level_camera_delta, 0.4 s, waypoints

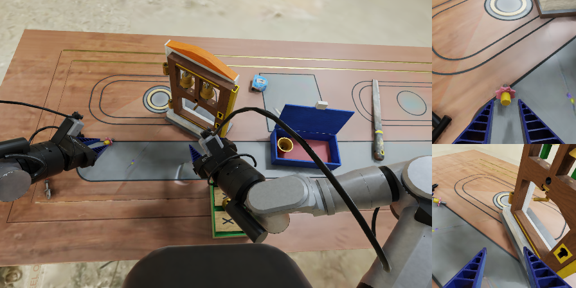R 4 599 294, -55 39 74, 76 -13 64, 49. L -294 686 318, 43 64 64, 83 0 -56, 33. Camera 723, 8 90 43, 100 -9 0

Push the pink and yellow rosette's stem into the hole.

R500500500500500500501 L504512505500500500501
